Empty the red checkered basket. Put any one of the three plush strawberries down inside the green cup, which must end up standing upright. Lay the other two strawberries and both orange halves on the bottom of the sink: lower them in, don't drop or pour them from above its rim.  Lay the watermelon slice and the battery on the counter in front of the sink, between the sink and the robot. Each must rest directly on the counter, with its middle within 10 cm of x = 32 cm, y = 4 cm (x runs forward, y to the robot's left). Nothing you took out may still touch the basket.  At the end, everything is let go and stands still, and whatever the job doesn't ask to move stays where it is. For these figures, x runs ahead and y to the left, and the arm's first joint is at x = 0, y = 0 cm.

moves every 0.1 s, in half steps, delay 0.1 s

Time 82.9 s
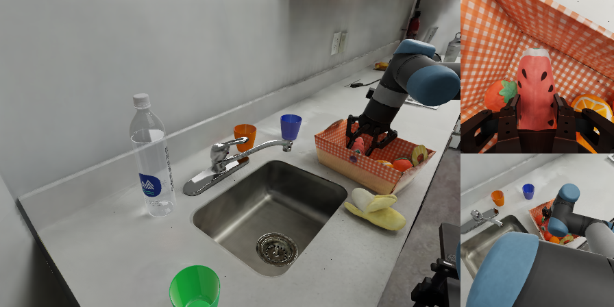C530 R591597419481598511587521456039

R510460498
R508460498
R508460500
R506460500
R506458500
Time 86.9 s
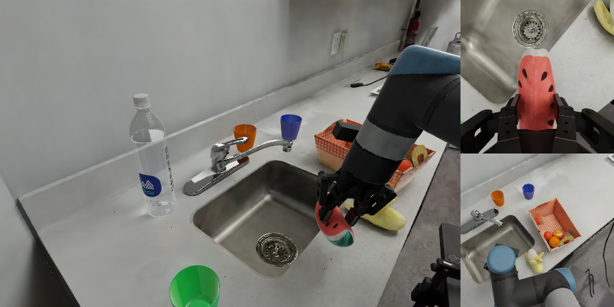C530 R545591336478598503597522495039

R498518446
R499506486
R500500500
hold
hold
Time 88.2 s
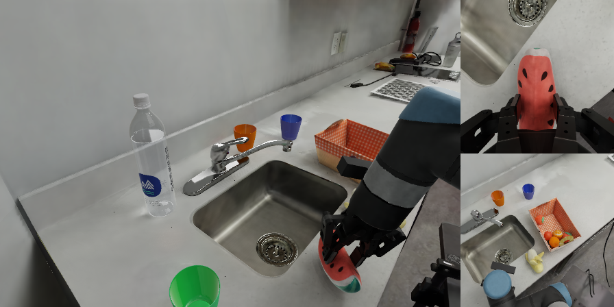C530 R544600326478597503597522496039

R500512498
R502510498500498498525
R502506498500498498525
R500502498500498500525
R500500500500500500518
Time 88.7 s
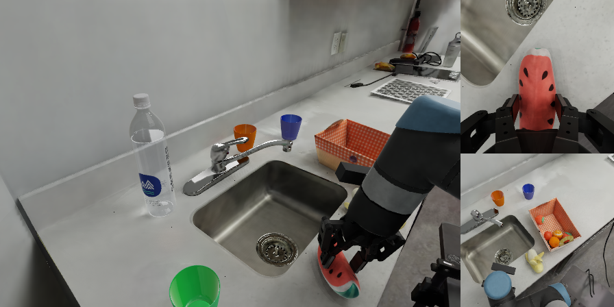C530 R544602325479598503598522497053

R500500500500500500505
hold
hold
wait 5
R502488500
R504476500
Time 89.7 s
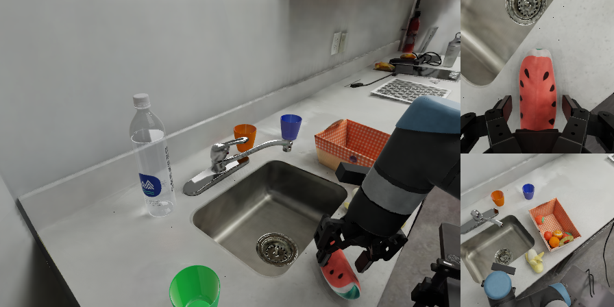C530 R544602325479598503598522497064

R506468500
R508466500
R508466500
R506464500
R506466500
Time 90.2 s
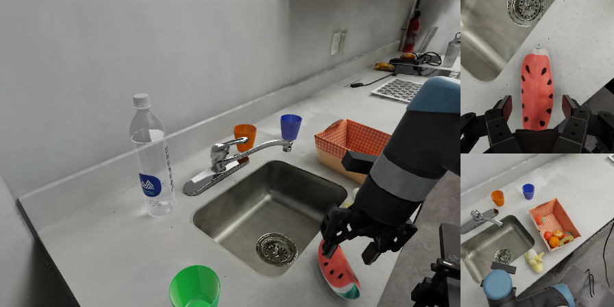C530 R546596325479598503598521497064

R506466502
R506476502
R502484502
R500494500
R500496502
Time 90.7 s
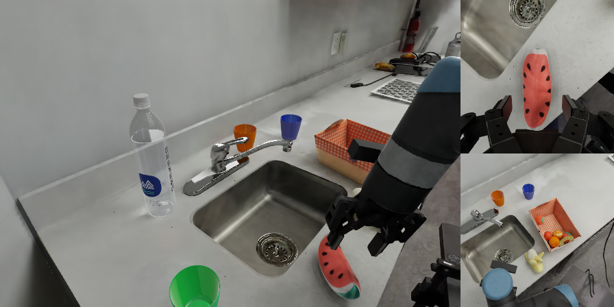C530 R547591325479598503598521497064

hold
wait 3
R503494520498506500500
R515482577498522496500
R539470654494544490500
R578462722493566484500
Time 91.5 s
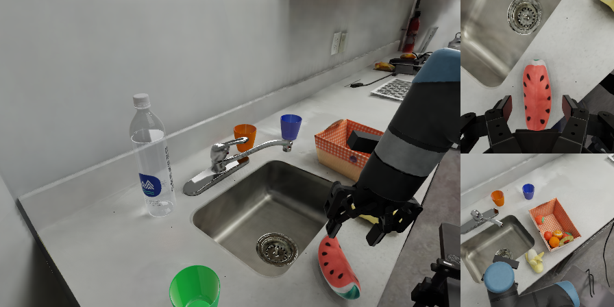C530 R548589329479598503597521493064

R625462762489580481500
R596478676493554488500
R627484672492554490500
R660490673491560488500
R645490653492554490500
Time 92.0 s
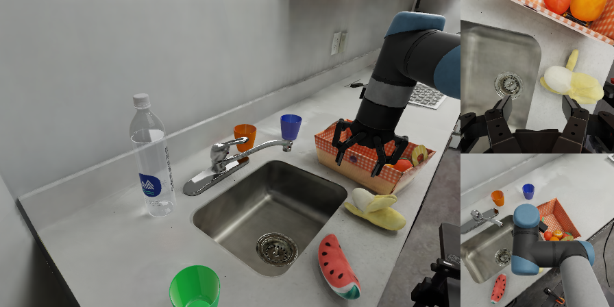C530 R572582378493600504582509444064

R643500618492546492500
R636502592492538494500
R640502594492540492500
R566504539496518496500
R518504509
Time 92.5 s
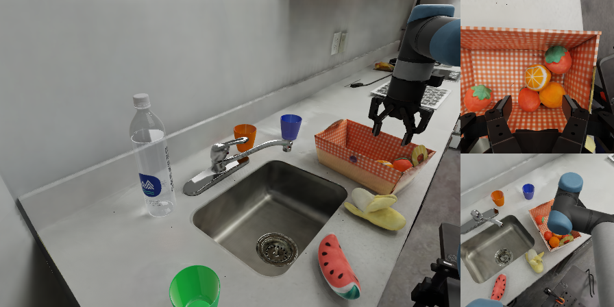C530 R603581404500600500558500419064

R502504500
R502504498
R502504498
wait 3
R500514500
R500526500498502500500
R500534500
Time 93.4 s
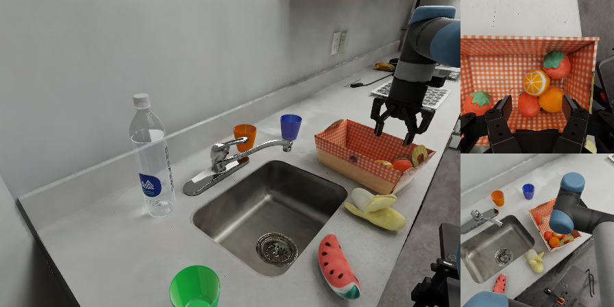C530 R605582405500600500557500418064

R500534500498504500500
R500534500
R500534500500504500500
R500534500
R500534500
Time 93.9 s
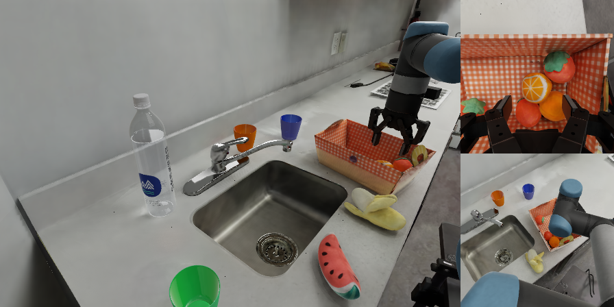C530 R605589405500600499555499417064

R500534500
R498534498
R498534498
R500534498
R500534500
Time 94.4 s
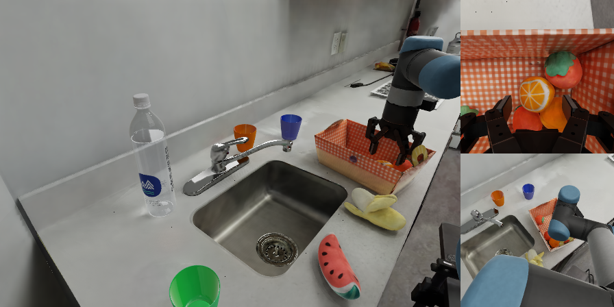C530 R605597405500600499555499416064

R500534498
R498528498
R498522498
R498514500
R498514500
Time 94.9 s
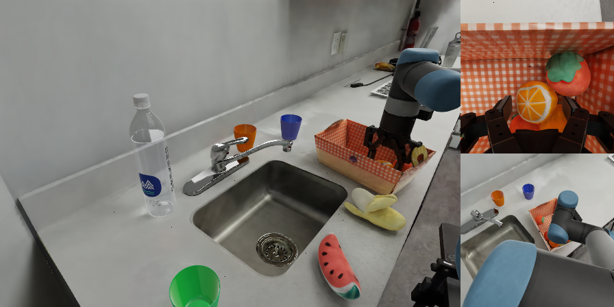C530 R605603405500600499555499416064

R498512500
R498508498500502500460
R498504498500502500460
R498502498500502500460
R498500500500500500460
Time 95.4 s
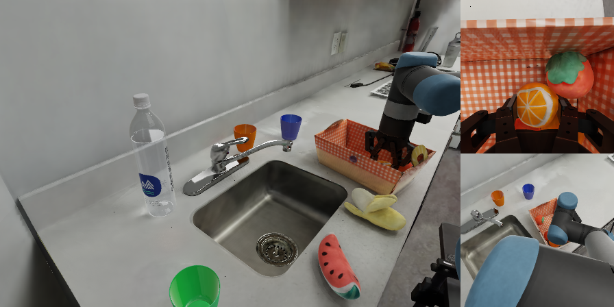C530 R605605405500600499554499416044

R498500500500500500460
R498500500500500500460
R500500500500500500460
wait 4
R500488500
R500476500
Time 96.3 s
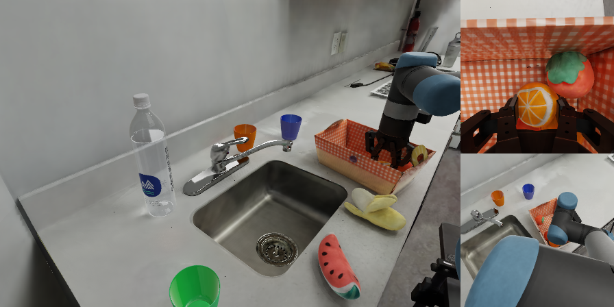C530 R605605405500600499554499416041

R500464502
R500462502
R500462504
R500462504
R500460504
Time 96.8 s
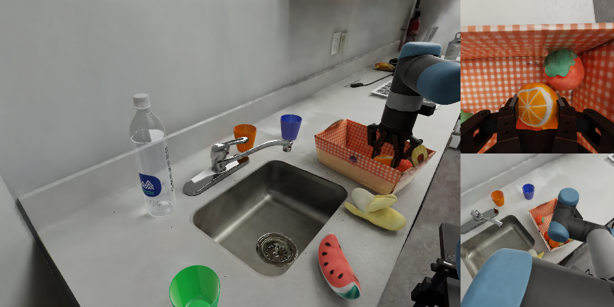C530 R605599405500600498554498416041

R500460504
R500472504
R500472504
R500468504
R500458504
